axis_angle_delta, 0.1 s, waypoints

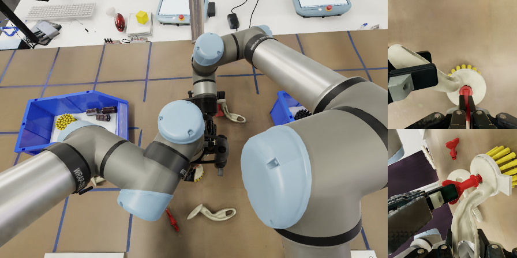R 410 -29 112, -95 -3 -31, 30 -33 -89, 31. L 369 23 103, 0 0 -100, -99 11 0, 5. Camera 227 -10 687, 41 4 -91, -2 -100 -6

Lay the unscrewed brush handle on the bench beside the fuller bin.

right position: 0.0 0.0 -0.2; rotation: 0.42 0.34 0.84 0.2; gripper: 0.0
left position: -0.2 0.0 0.6; rotation: 0.00 0.00 1.00 41.8; gripper: 0.0
